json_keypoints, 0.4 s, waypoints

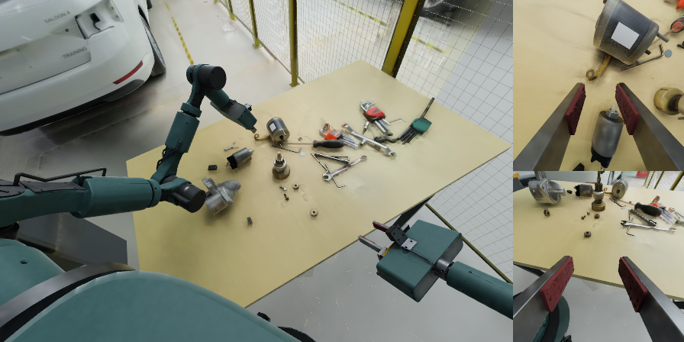R 505 -54 90, 35 77 -54, 91 -41 0, 44. L 725 403 96, 33 -21 -92, -32 -94 10, 30. Base. Head 29 56. Camera 249 29 650, 46 38 -80, 45 -88 -16
{"right": {"points": [462.8, -146.2, 154.0, 475.4, -40.7, 89.6, 534.1, -67.3, 89.7]}, "left": {"points": [685.6, 428.2, 206.9, 717.3, 379.8, 98.9, 733.4, 426.8, 94.1]}, "base": [0.0, 0.0, 0.000], "head": [0.499, 0.973]}

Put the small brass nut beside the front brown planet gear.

{"right": {"points": [463.0, -146.3, 153.9, 475.5, -40.7, 89.6, 534.3, -67.4, 89.7]}, "left": {"points": [747.0, 275.1, 219.4, 799.6, 256.4, 110.4, 793.7, 304.6, 110.1]}}
